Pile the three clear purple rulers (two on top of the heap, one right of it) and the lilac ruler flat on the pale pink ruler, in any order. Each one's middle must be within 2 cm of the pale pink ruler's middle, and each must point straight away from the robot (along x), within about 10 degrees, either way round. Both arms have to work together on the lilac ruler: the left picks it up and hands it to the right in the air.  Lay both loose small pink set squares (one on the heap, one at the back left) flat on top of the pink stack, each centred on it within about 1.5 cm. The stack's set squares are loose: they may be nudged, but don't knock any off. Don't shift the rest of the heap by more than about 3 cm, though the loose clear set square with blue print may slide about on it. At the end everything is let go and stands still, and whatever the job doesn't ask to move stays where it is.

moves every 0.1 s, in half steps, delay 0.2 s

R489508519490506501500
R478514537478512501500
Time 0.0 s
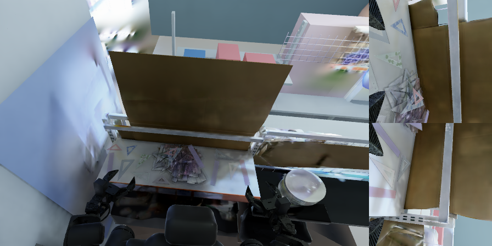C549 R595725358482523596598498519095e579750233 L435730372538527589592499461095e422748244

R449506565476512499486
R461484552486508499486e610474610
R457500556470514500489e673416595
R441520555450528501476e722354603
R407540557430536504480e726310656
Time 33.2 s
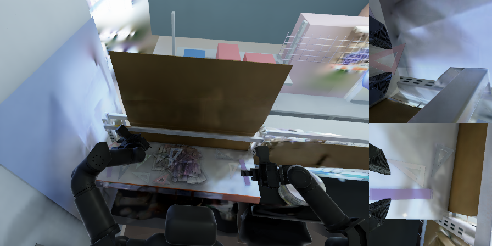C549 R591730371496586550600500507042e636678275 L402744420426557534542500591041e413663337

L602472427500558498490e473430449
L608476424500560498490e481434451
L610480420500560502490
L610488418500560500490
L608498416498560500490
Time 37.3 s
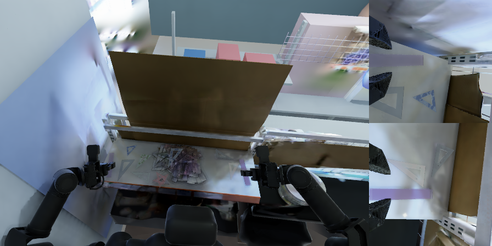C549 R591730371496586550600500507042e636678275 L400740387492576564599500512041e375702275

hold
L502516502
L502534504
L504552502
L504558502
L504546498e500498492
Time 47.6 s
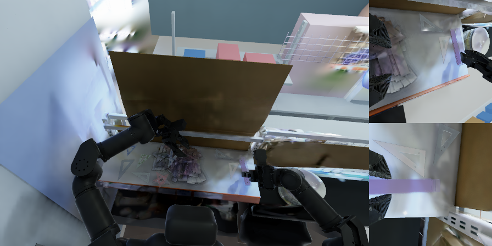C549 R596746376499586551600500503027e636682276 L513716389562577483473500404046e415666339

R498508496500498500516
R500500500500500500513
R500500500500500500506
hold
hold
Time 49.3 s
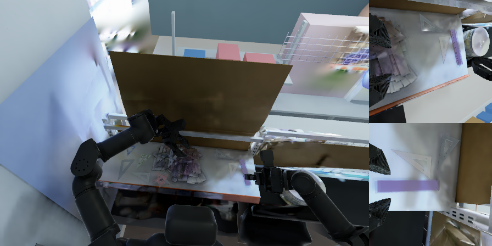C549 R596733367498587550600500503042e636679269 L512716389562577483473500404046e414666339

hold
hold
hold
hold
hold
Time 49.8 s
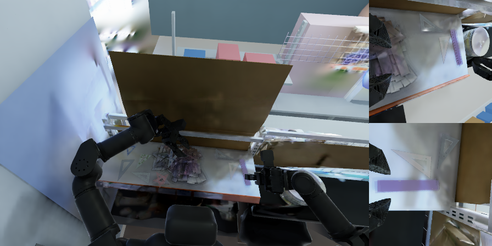C549 R596733367498587550600500503042e636679269 L512716389562577483473500404046e414666339

hold
hold
hold
hold
hold
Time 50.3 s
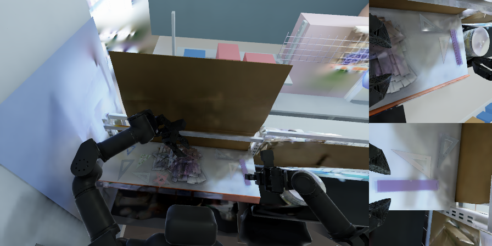C549 R597733367498587550600500503042e636679269 L512716389562577483473500404046e414666339

done
